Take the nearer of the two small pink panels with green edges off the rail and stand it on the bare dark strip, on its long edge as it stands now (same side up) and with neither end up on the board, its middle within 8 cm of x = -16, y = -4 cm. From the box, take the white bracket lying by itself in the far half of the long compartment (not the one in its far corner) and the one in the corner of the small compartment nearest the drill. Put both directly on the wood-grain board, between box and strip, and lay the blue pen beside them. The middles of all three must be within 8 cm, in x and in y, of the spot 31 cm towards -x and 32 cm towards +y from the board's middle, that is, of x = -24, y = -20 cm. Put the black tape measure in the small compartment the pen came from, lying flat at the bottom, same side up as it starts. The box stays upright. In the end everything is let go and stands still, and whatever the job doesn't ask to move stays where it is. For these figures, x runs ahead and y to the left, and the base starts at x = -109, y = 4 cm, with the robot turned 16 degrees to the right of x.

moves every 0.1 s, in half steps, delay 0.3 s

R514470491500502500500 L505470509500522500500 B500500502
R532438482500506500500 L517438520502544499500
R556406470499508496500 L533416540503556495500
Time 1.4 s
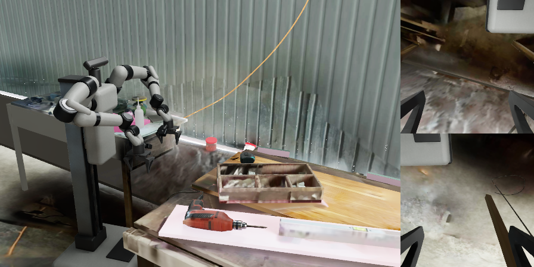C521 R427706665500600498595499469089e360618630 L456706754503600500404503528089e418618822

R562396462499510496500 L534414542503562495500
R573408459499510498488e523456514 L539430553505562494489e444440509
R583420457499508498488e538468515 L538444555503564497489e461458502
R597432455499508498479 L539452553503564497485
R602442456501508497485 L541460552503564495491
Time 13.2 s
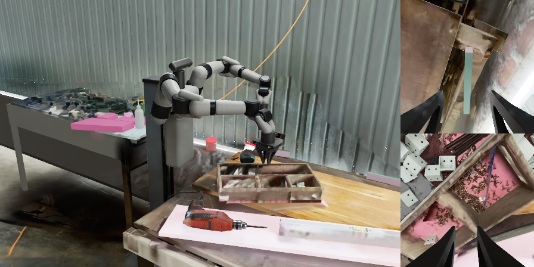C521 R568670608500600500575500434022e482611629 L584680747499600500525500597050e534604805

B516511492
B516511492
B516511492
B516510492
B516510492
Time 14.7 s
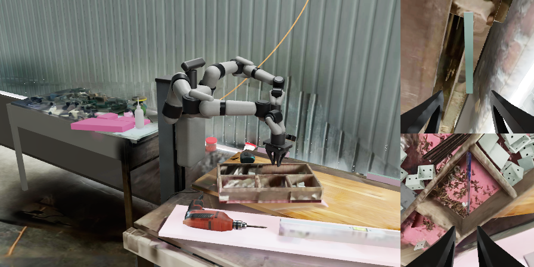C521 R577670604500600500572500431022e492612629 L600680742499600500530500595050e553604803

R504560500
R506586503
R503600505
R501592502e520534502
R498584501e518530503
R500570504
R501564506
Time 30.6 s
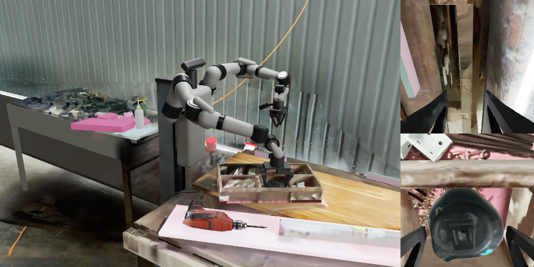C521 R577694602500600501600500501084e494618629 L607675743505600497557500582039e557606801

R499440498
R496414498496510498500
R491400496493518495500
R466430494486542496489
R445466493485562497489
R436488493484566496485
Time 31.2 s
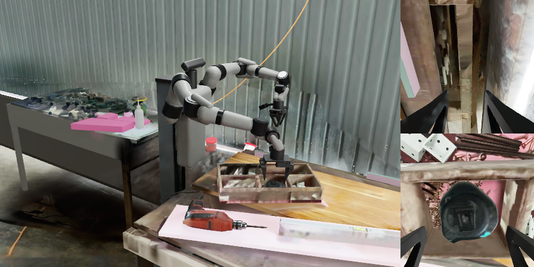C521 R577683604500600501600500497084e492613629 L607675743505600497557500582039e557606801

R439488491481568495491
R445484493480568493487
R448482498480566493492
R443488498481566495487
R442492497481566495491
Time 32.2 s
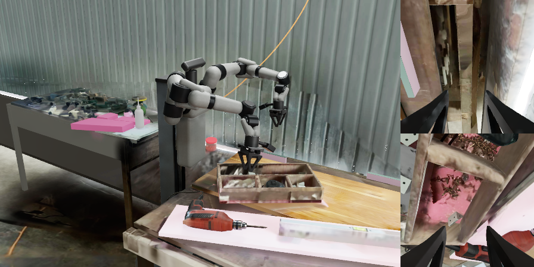C521 R547675602488596475535480408039e480600632 L607675743505600497557500582039e557606801

R431506489477576497493e540422572
R449520481478562494500e540438565
R464520458474550492500e534462547
R485514451477526493500e524484525
R498522473489504497500
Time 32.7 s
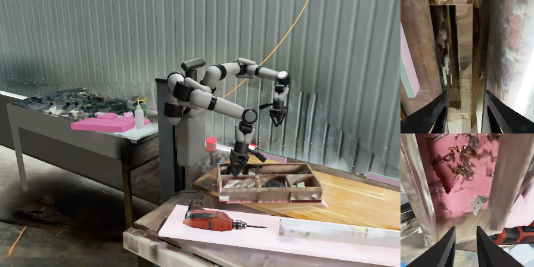C521 R533684606476595478499477403021e484599634 L607675743505600497557500582039e557606801

R506518499
R502508499
R499504498
hold
hold
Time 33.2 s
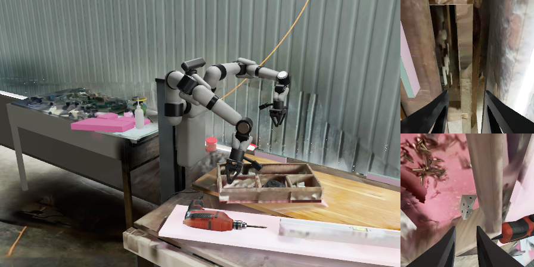C521 R529688599475593472482467407021e488596639 L607675743505600497557500582039e557606801

hold
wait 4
R496514493
R491528489500496500500
R485538490
R484536493503496501500e510502506
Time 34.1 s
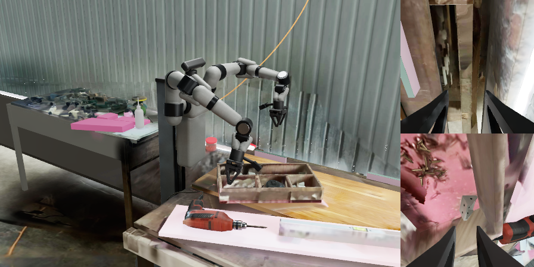C521 R529689599476593472482467407021e488596639 L607675743505600497557500582039e557606801

R486530492e510498508
R498516492
R505510493
R499512494
R499510498
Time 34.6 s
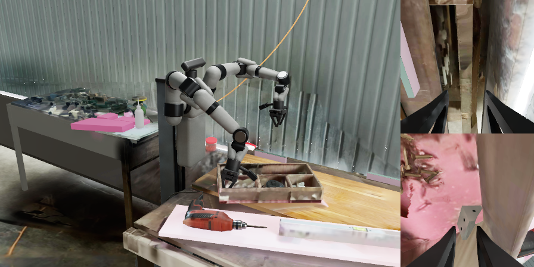C521 R525698597475592471486467407021e490598639 L607675743505600497557500582039e557606801

hold
R503498501501500497479
R503498501501500497479
R502498499502500499486
R502498499502500499486
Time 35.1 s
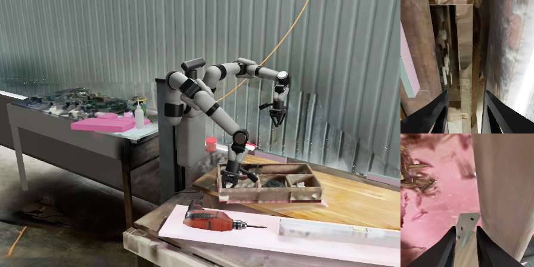C521 R526700596476593471486467407018e490599638 L607675743505600497557500582039e557606801

R499500503502500499486
hold
hold
hold
hold
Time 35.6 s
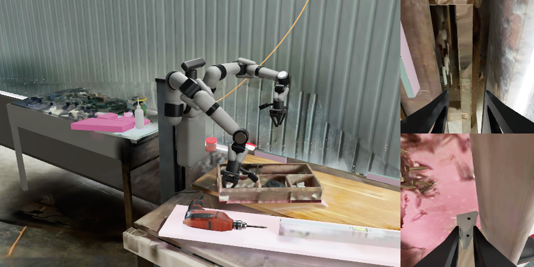C521 R526700596476593471486467407015e490599639 L607675743505600497557500582039e557606801

R508468509
R517438520
R521410525
R527402526
R527408535498496501490
R529414541498492501490e501450546
R540446572500468500490e499452547
R546472598498448501490
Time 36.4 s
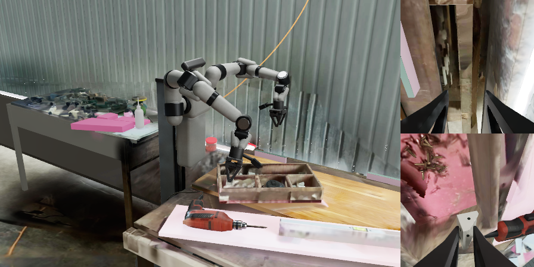C521 R530684600477593471486467407015e488591643 L607675743505600497557500582039e557606801

R550496617499436503490
R552498613498434501490
R555496614497434499490
R554496612497436499490
R551498614499436498490
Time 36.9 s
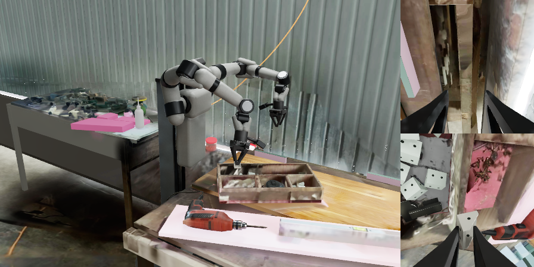C521 R540676622488593466521469407015e487582651 L607675743505600497557500582039e557606801

R552498616499434498490
R550504612498436501490
R549512611498438501490
R536536590498450501490e544516504
R527554570497460499490e554532494
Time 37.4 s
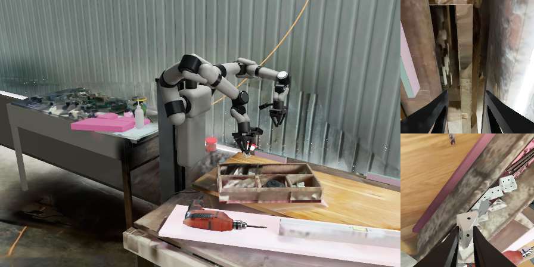C521 R553677651510593465568468434014e490578657 L607675743505600497557500582039e557606801

R512582537500480500490
R501596518501492502490
R498584504
R500562504
R501540506
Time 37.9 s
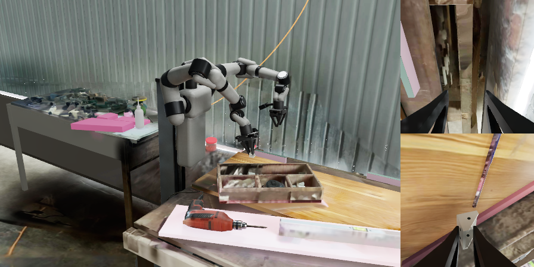C521 R561689668522593470586467461014e500583658 L607675743505600497557500582039e557606801

R503530501
R500516500497500499514
R502506499497500499512
R502500499497498499511
R502498496
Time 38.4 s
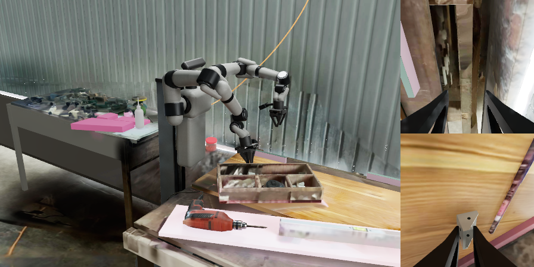C521 R560701669521593470586468461015e508592656 L607675743505600497557500582039e557606801

hold
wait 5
R493470509
R486440520
R487410521500498500500
R493400516503494501500
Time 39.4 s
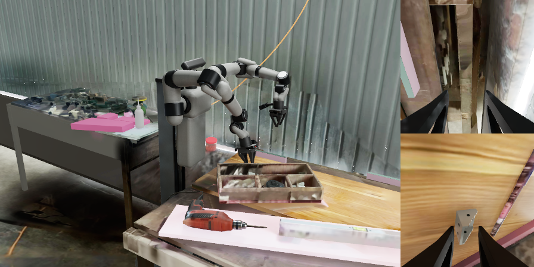C521 R560701669521593470587468462025e508591656 L607675743505600497557500582039e557606801

R526422473504476507500
R558448441508458514500
R571472412508454518506
R569486408508452518506
R574492413508450518507e510538454
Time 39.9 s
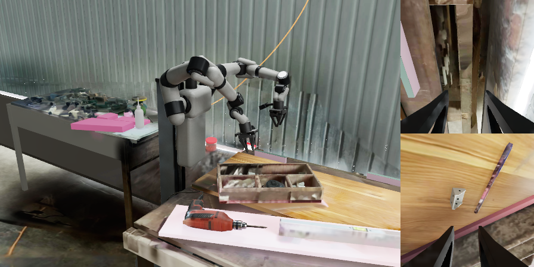C521 R562683671521595476593473476025e497580659 L607675743505600497557500582039e557606801

R569504411510452522500e530556448
R568508414513452522505
R571506415510450522500
R565510429509452520505
R557514443509456520500
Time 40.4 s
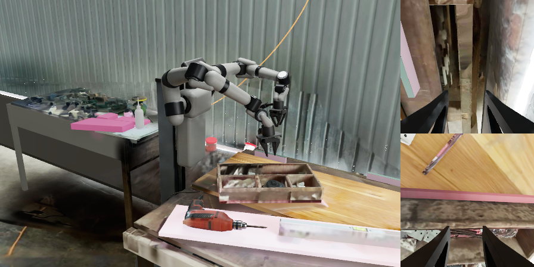C521 R583679648513599491597489520034e498587652 L607675743505600497557500582039e557606801

R530520473506474515500
R514522492505486509500
R512512497505484509500
R510504494503492505500
R498510501e503508498
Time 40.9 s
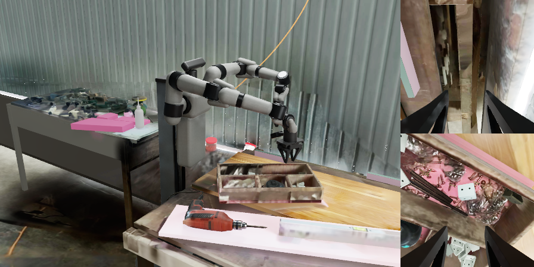C521 R597679631503600499586498550039e515605650 L607675743505600497557500582039e557606801

R495508507e493502488
R497502502
R494498490
R497498490
R497498495
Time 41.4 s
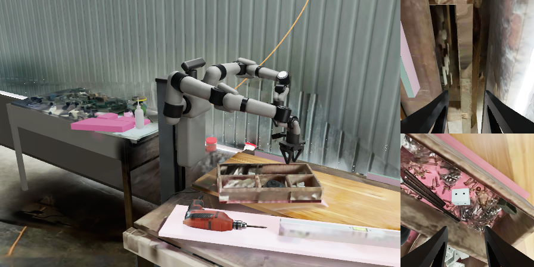C521 R599680632500600501582499557039e521610653 L607675743505600497557500582039e557606801

hold
hold
hold
R497528502
R492556502
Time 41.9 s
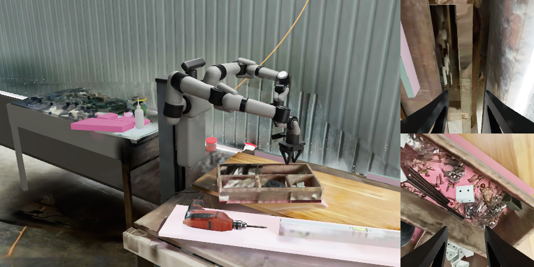C521 R598680630500600501584500555039e520610652 L607675743505600497557500582039e557606801

R492576502
R493576500
R497560502
R501546506
R504530507
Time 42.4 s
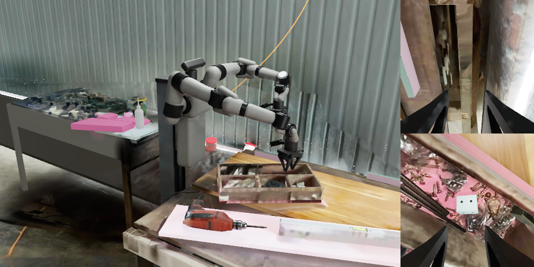C521 R597690630500600500584500555039e520613651 L607675743505600497557500582039e557606801

R504524507e500512496
R506514506501500497461e497506495
R502508508502500499461
R500502500502500499474
R500502500502500499474
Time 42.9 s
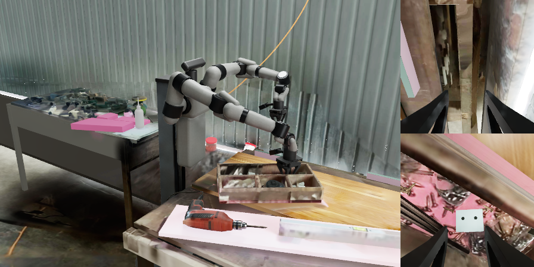C521 R597699630499600500584501555033e521617650 L607675743505600497557500582039e557606801

R499502503502500499474
hold
hold
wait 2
R500468500
R499434498
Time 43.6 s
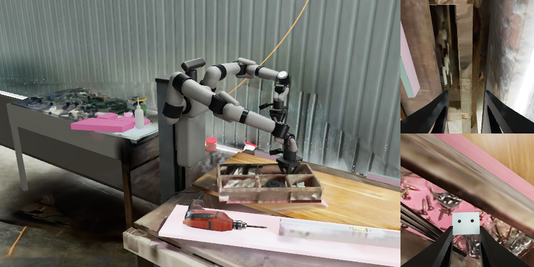C521 R597699631500600501584500554027e521617650 L607675743505600497557500582039e557606801

R501402495
R504386495
R487412529497500499490
R471436561497502499490
R456466591499504498490
R452480600500506496490e435434492
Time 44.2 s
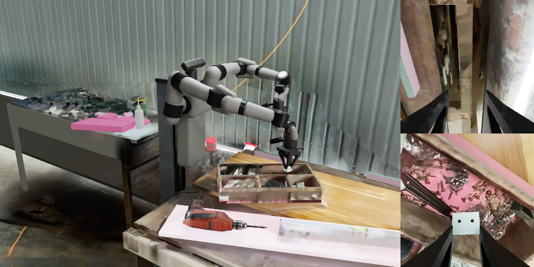C521 R596683631499600502584500553027e517609649 L607675743505600497557500582039e557606801

R445486604499506498490e442442499
R446490606499506498490
R446494606499506498490
R448496609499506498490
R457516592499506498490
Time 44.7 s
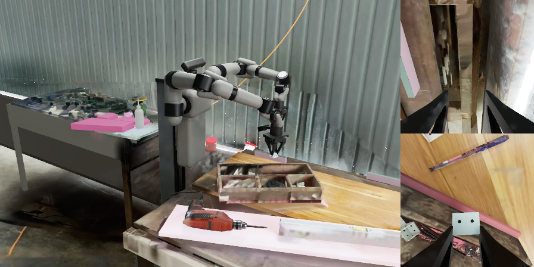C521 R583679656499600502587500550027e503594648 L607675743505600497557500582039e557606801

R464536577
R478566545
R487586526e537542488
R496580514e537548483
R496566509
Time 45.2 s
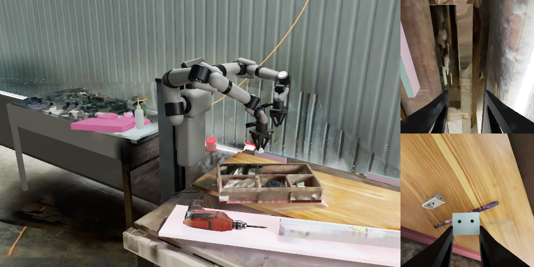C521 R572685679500600501589499546027e500587652 L607675743505600497557500582039e557606801

R501542509
R505526501
R504514500499502498516
R503506501499500498516
R502500503499500498514
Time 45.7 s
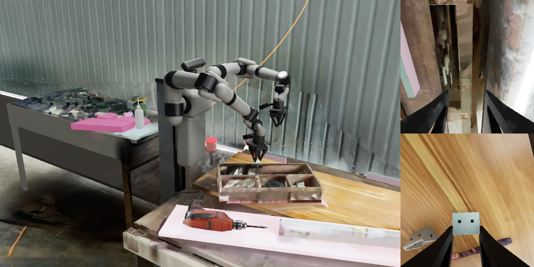C521 R570701681499600502589500546027e506595650 L607675743505600497557500582039e557606801

R502500503
hold
R502498503
R502498503
hold
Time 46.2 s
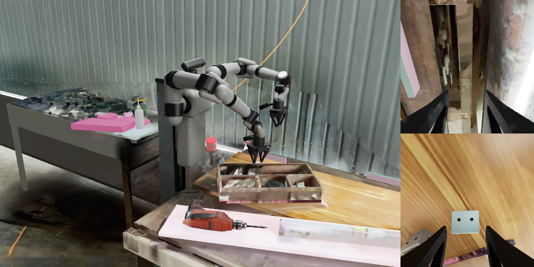C521 R571702681500600501589499545041e507596650 L607675743505600497557500582039e557606801

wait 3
R500472500
R500444500
R501420495
R502412487
R498414473
R499416463
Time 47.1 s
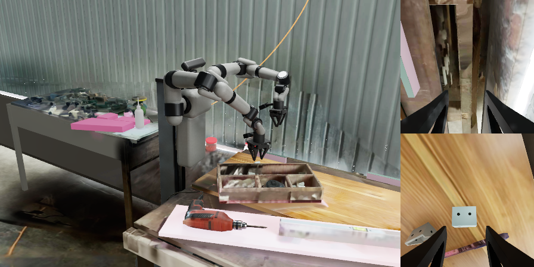C521 R571696682501600501589499545041e504593651 L607675743505600497557500582039e557606801

R498422450
R500426444e455488482
R501442451e467494482
R501460462
R494486478
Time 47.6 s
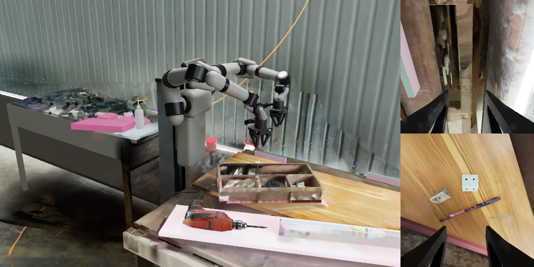C521 R571677675500600501589499546041e495585650 L607675743505600497557500582039e557606801

R495494491
R495496496
R495496496
R497496495
R497498495
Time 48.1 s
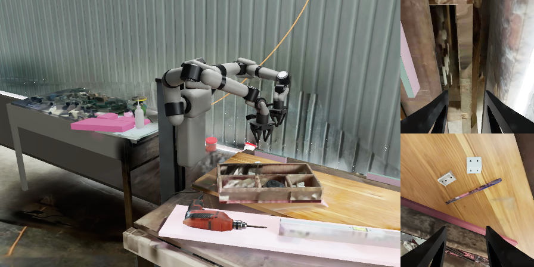C521 R572670670501600501589499545041e491584649 L607675743505600497557500582039e557606801

R498498497
R499496498
hold
hold
hold
hold
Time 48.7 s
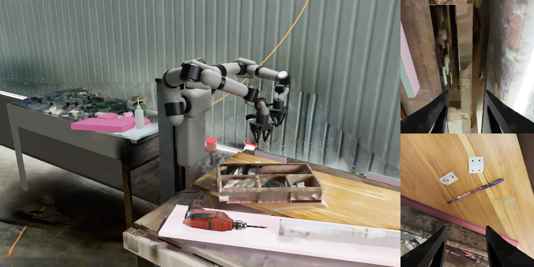C521 R571670669500600501589499545041e490584648 L607675743505600497557500582039e557606801

hold
hold
hold
hold
hold
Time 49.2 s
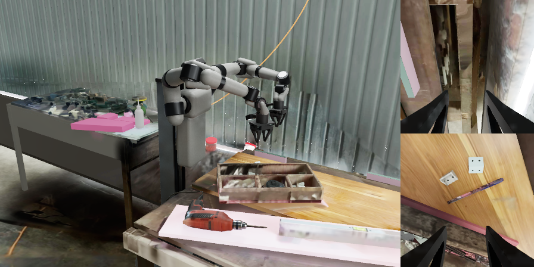C521 R571670669500600501589499545041e490584648 L607675743505600497557500582039e557606801

hold
hold
hold
hold
hold
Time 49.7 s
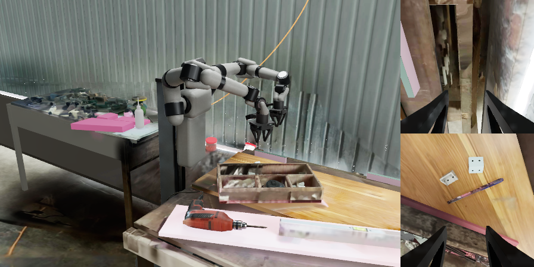C521 R571670669500600501589499545041e490584648 L607675743505600497557500582039e557606801

done
